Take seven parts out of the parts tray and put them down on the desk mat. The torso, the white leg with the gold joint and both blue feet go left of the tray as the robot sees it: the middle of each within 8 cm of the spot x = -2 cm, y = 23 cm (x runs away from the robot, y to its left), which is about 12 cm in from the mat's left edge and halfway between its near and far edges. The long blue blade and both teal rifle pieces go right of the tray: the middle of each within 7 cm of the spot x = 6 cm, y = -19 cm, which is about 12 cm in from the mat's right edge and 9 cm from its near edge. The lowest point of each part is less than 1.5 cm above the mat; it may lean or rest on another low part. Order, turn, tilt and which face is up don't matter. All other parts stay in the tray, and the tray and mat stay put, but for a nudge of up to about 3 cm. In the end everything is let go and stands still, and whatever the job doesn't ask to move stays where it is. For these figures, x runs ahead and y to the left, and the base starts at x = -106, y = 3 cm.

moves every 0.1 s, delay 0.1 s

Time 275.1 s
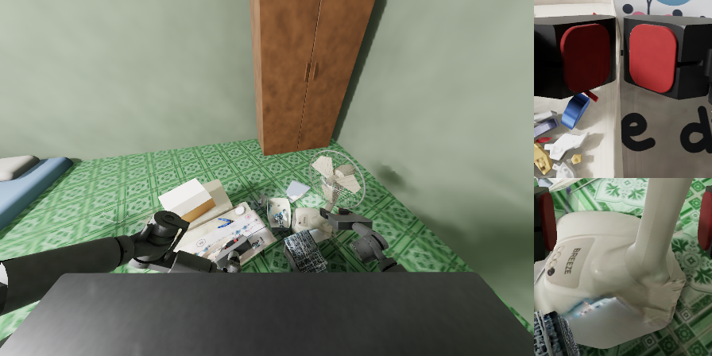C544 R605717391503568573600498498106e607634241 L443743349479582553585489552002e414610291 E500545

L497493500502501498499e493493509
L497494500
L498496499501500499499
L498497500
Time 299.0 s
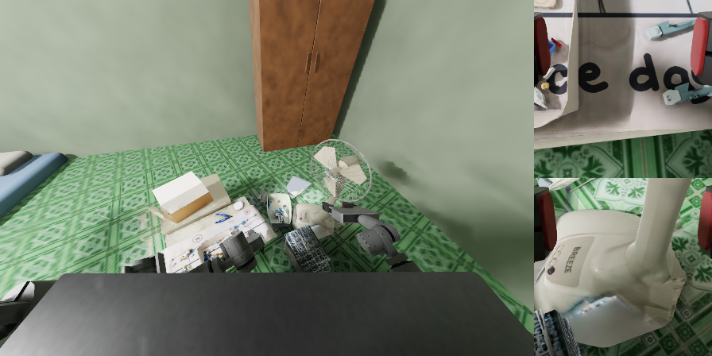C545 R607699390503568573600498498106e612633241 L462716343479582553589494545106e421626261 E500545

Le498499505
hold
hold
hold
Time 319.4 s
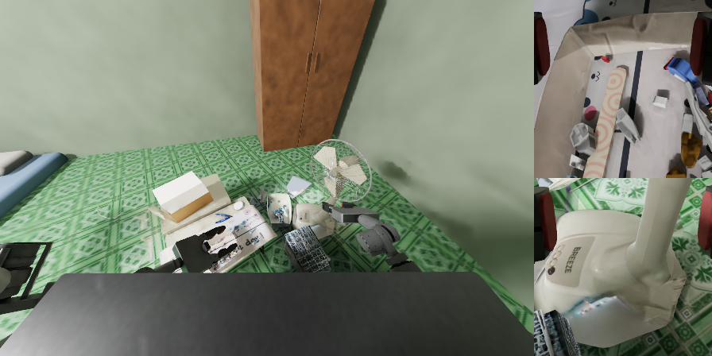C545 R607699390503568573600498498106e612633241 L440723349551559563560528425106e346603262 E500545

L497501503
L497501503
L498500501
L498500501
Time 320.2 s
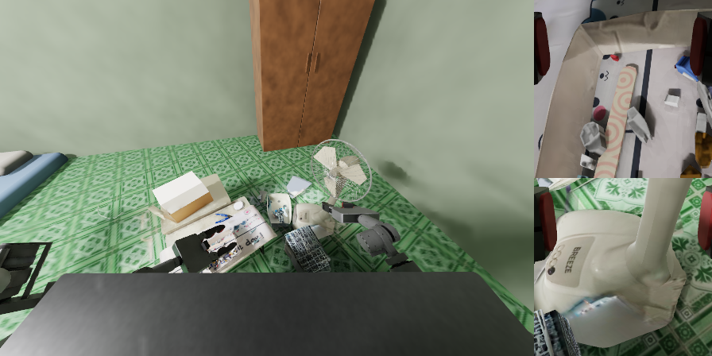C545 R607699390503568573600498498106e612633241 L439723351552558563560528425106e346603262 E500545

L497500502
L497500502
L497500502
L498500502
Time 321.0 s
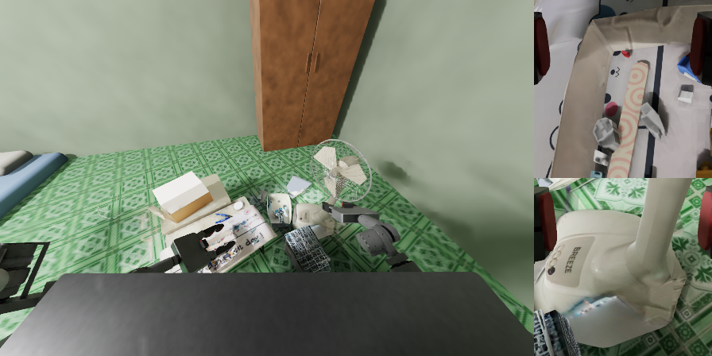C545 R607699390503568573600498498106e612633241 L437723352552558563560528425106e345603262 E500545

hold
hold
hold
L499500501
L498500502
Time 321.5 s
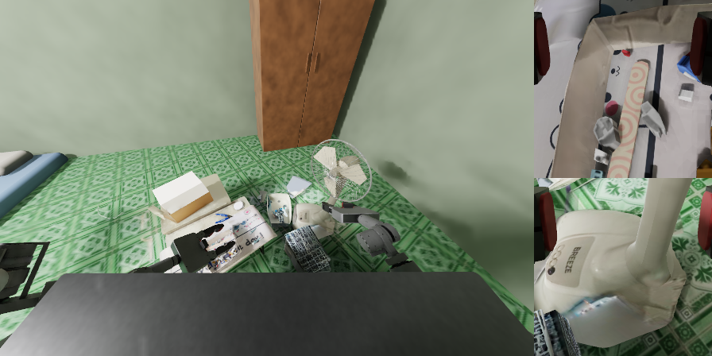C545 R607699390503568573600498498106e612633241 L436723352552558563560528425106e345602261 E500545

L498500502
L498501502
L497501502
L497500502
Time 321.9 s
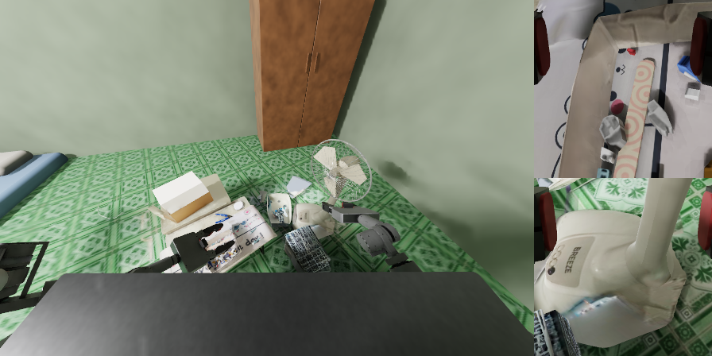C545 R607699390503568573600498498106e612633241 L435723353552558563560528425106e345602262 E500545

L498500502
L497500502
L497500502
L498500502
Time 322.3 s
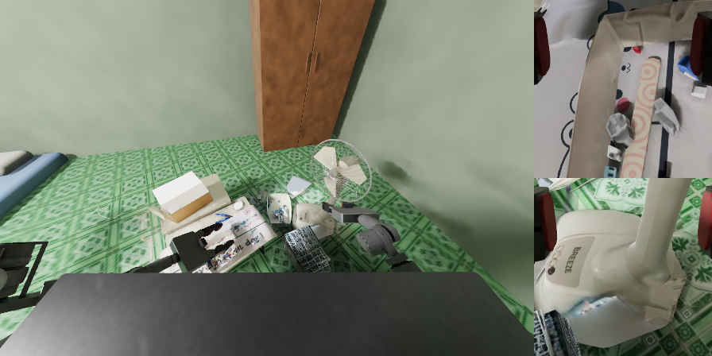C545 R607699390503568573600498498106e612633241 L434723354552558563560528425106e345602262 E500545

L498500501
hold
hold
hold
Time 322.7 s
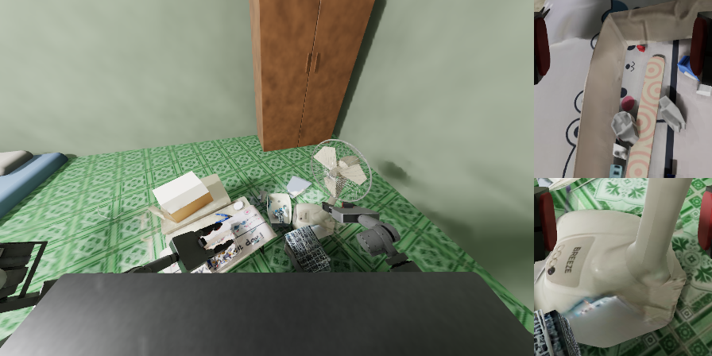C545 R607699390503568573600498498106e612633241 L434723354552558563560528425106e345602262 E500545

hold
L501494499
L502489497
L501490498
L501490498
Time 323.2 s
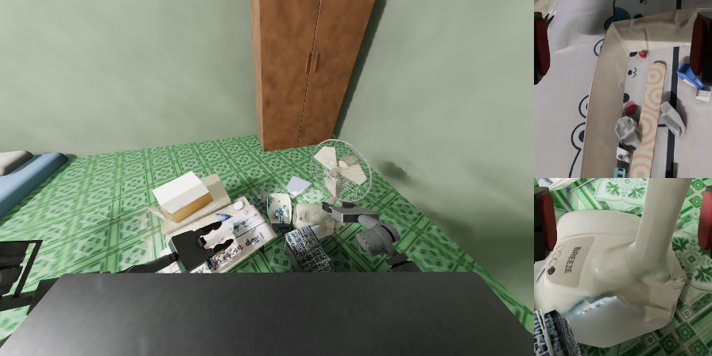C545 R607699390503568573600498498106e612633241 L434720354551558563560529425106e343600262 E500545

L502488496500499499500
L502488496
L502492495496493497500
L503496493493488495500
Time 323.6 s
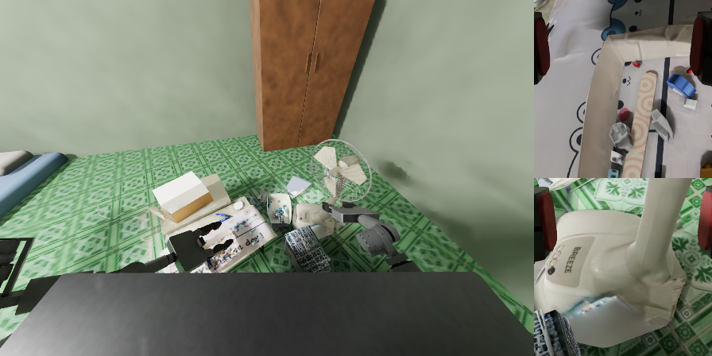C545 R607699390503568573600498498106e612633241 L435716352551558563562527426106e341597262 E500545

L501499494495490496500
L501500495497492496500
L503501493497492496500
L503501493497493496500
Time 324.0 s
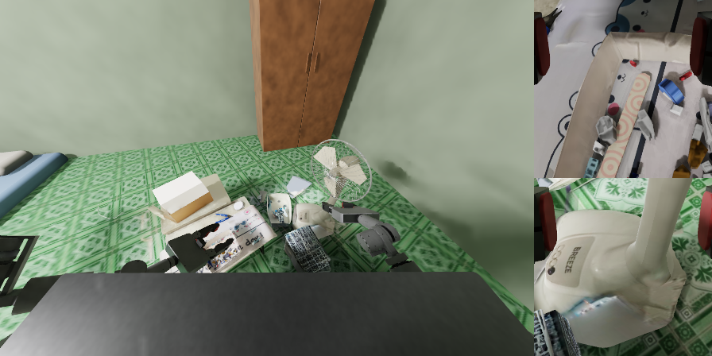C545 R607699390503568573600498498106e612633241 L435715350545560567573518434106e341597263 E500545

L502501493497494496500
L502501494498494496500
L503500495498494497500
L502501495498495497500
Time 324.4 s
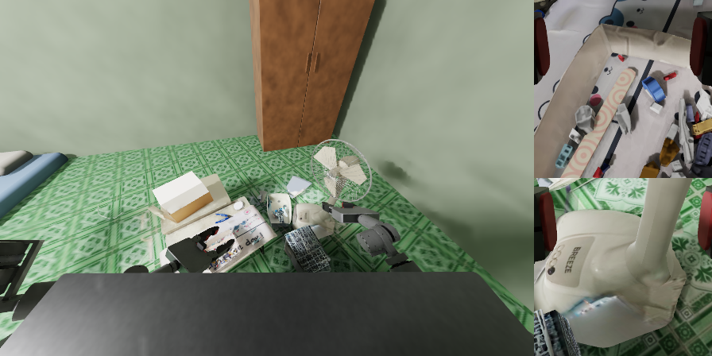C545 R607699390503568573600498498106e612633241 L436715347542560568580512441106e343599262 E500545

L502501496499495497500
L502500496499495498500
L502500496499496498500
L501500497499497498500
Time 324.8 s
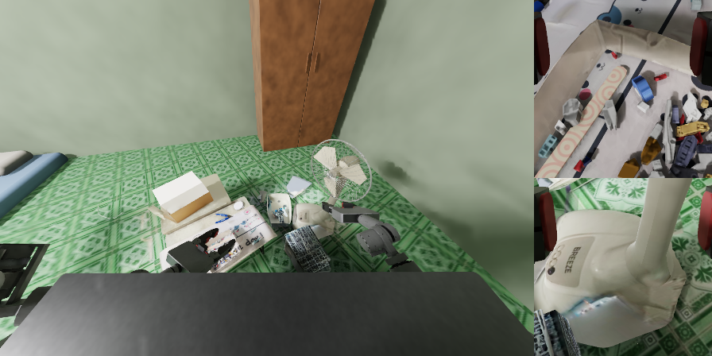C545 R607699390503568573600498498106e612633241 L437715345539560570584508446106e344601260 E500545

L501500497499497498500
L502501497499496497500
L502501496500496497500
L502500496500497498500
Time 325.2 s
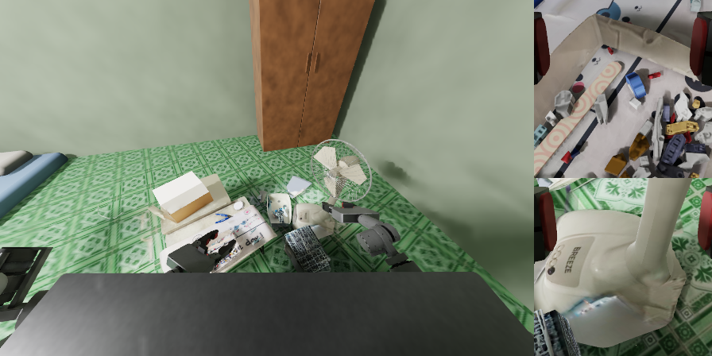C545 R607699390503568573600498498106e612633241 L437715344538559571587504451106e345603259 E500545

L501500496499497498500
L501500497499496497500
L502501496499496497500
L502501496500497498500
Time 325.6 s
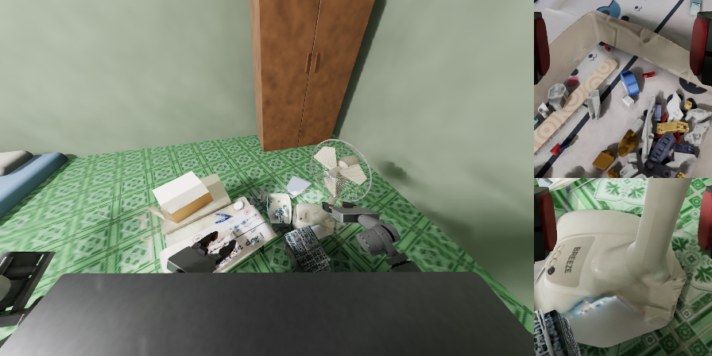C545 R607699390503568573600498498106e612633241 L437715343536559573590500456106e346605257 E500545

hold
hold
hold
hold
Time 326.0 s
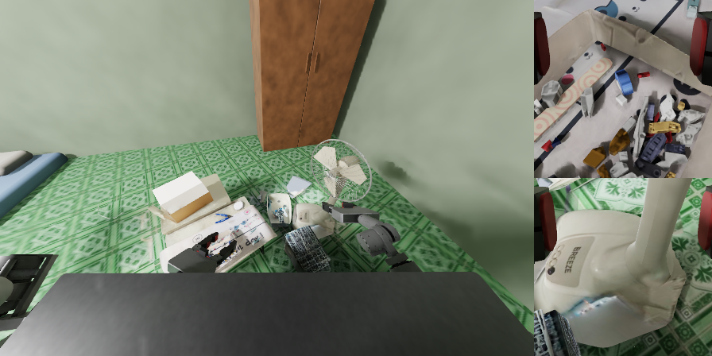C545 R607699390503568573600498498106e612633241 L438715342535558573590499457106e347607256 E500545

hold
L502501503500498500495
L503503506500496500495
L503504506500496500495
L503504505500495500495
L504503506500495500495
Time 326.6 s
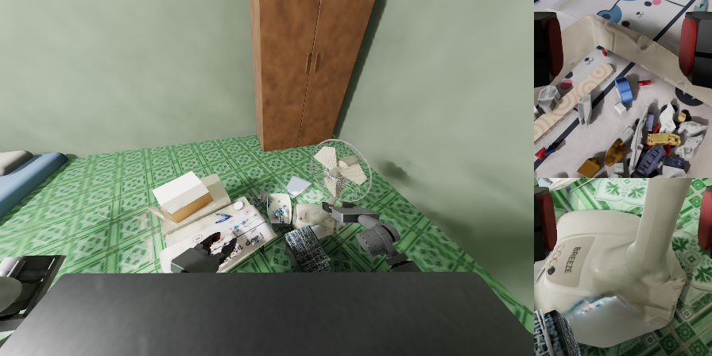C545 R607699390503568573600498498106e612633241 L439716344531558575593499462089e350610256 E500545

L504503506500496501495
L504504506500496500495
L504504506499495500495
L503503505499495500495
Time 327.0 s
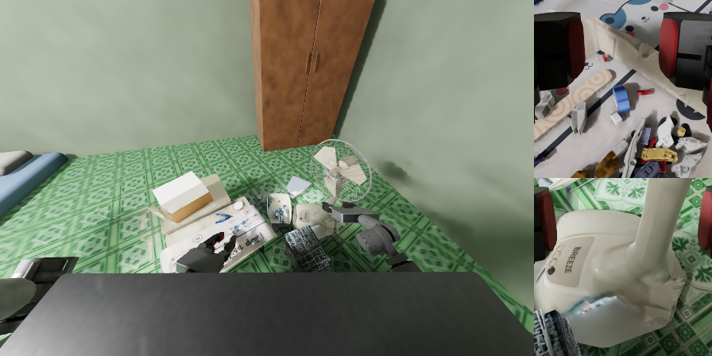C545 R607699390503568573600498498106e612633241 L441717347526558577595499468073e356615256 E500545

L503503506500495500495
L502507503500498500495
L502509500500500500495
L501509500500500500495
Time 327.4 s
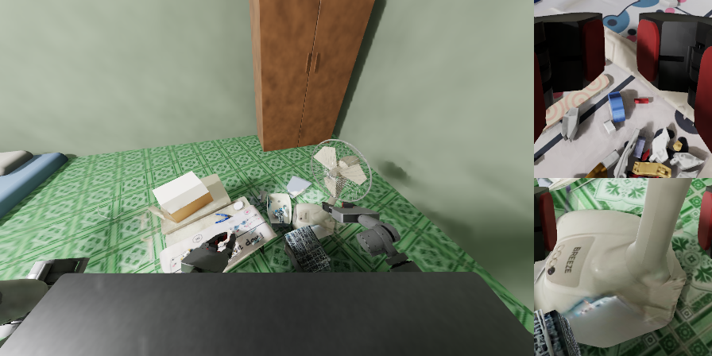C545 R607699390503568573600498498106e612633241 L442719349522558578596499474049e361618257 E500545

L500510500500500500495
L500510500500500500514
L500510500500500500495
L500509500500500500515
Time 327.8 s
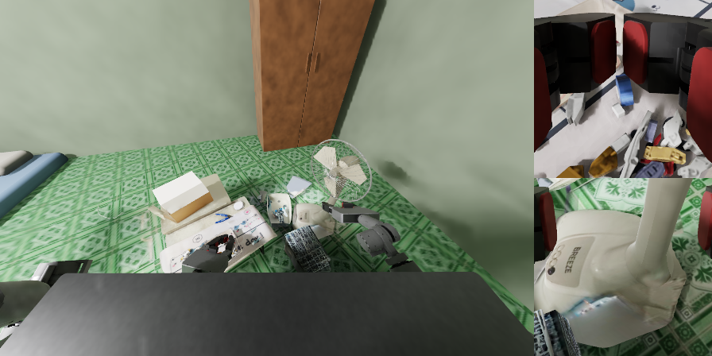C545 R607699390503568573600498498106e612633241 L441724349521558578597499474029e362619256 E500545

L501509499500500500495
L501509499500500500519
L500509500500500500495
L501509500500500500513
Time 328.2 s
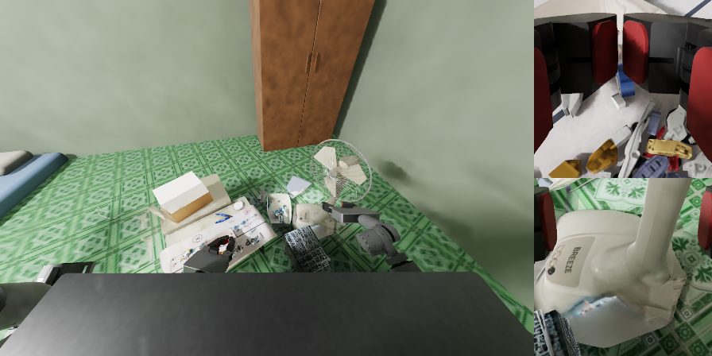C545 R607699390503568573600498498106e612633241 L441728349521558578597500474024e364621255 E500545

L501509500500500500495
L501509500
L500508500
L500506499
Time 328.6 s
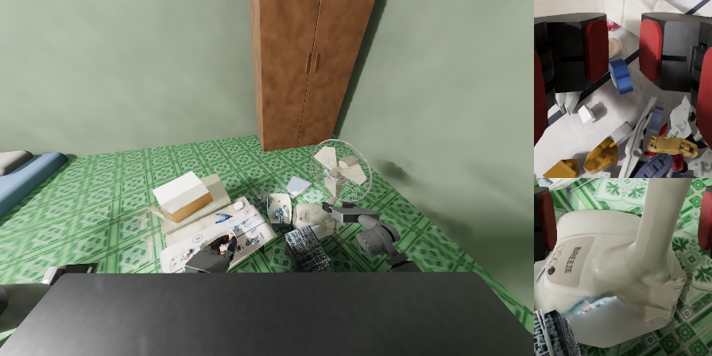C545 R607699390503568573600498498106e612633241 L442730350521557579597500474030e366622254 E500545

L500505497
L500505496500500500495
L500504497500500500495
L499504497499500499495
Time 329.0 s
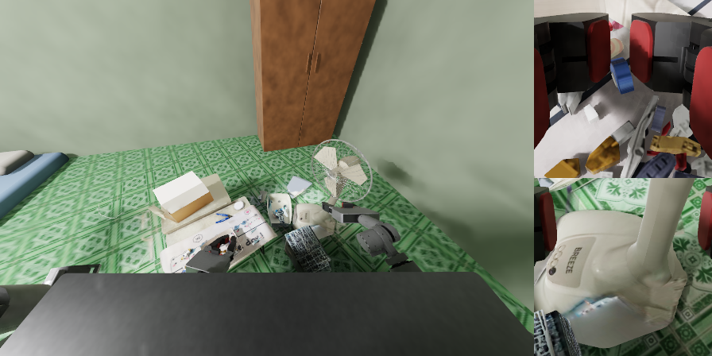C545 R607699390503568573600498498106e612633241 L442730351521556580596501473023e367623254 E500545

L499504497499499499495
L500504496499500499495
L500501498499500499495
L500502498499500499495
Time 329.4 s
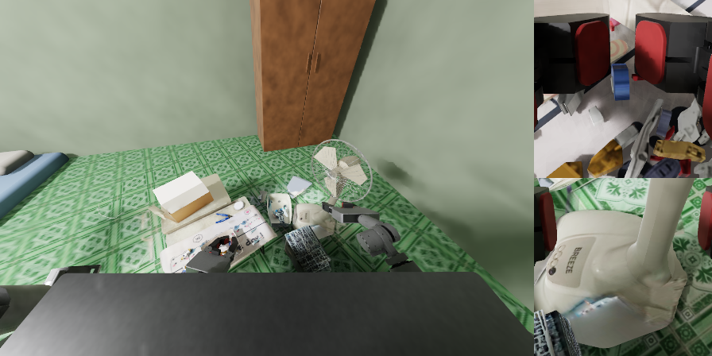C545 R607699390503568573600498498106e612633241 L442731350522556580596500473007e368623253 E500545

L499502498499500500496
L500502498
hold
L500501500500499500508
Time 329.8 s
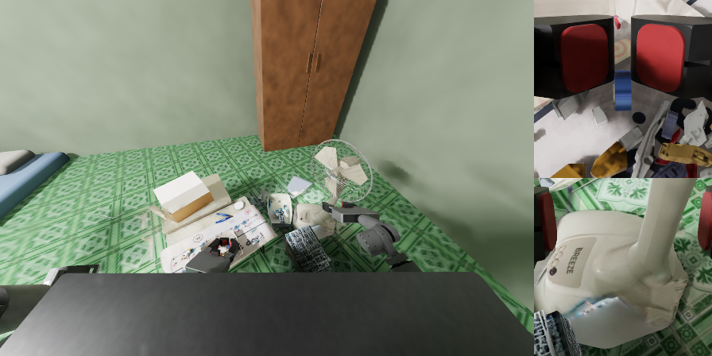C545 R607699390503568573600498498106e612633241 L442732349522557579596500473002e367623254 E500545

hold
hold
hold
L500496501
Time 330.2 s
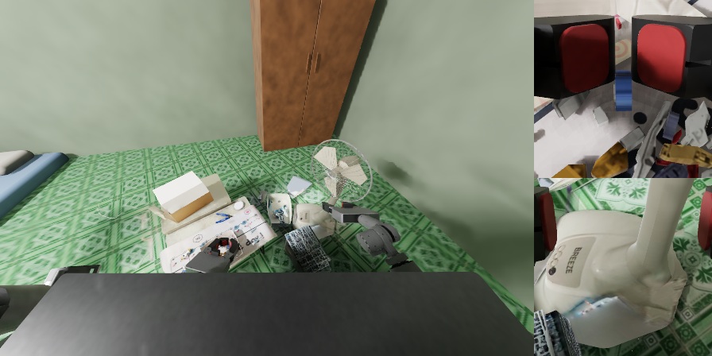C545 R607699390503568573600498498106e612633241 L442732349521557579597500474002e367623253 E500545

L500492502
L501488502
L500486501
L500490500
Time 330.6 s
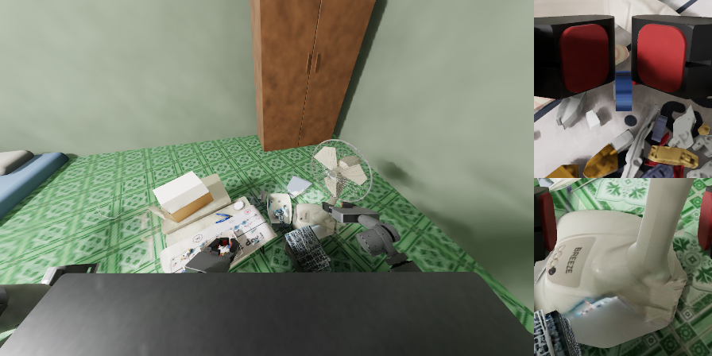C545 R607699390503568573600498498106e612633241 L443729348522558578597499474002e366622254 E500545

L499490500
L500487500
L500486501
L499493501
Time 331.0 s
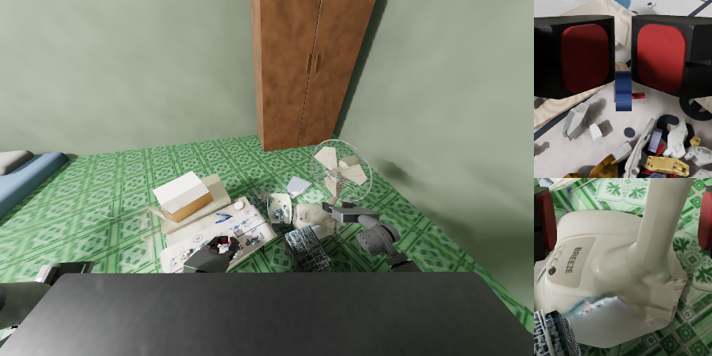C545 R607699390503568573600498498106e612633241 L443724348522558579597499474002e363620255 E500545

L499492500
L500488500
L500486501
L500490501
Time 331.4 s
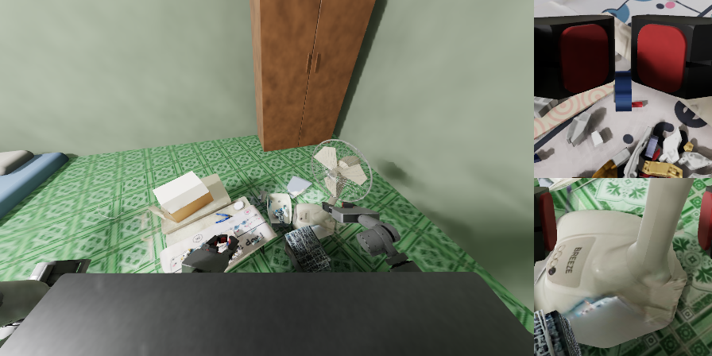C545 R607699390503568573600498498106e612633241 L443719348522558578597499474002e361618256 E500545

L500490500
L500487500
L500486501
L500486500
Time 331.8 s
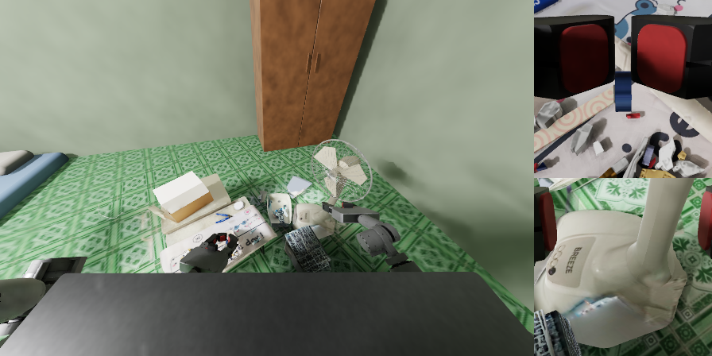C545 R607699390503568573600498498106e612633241 L443714349522558579597499474002e359617257 E500545

L499486500
L499486501
L500492500
hold
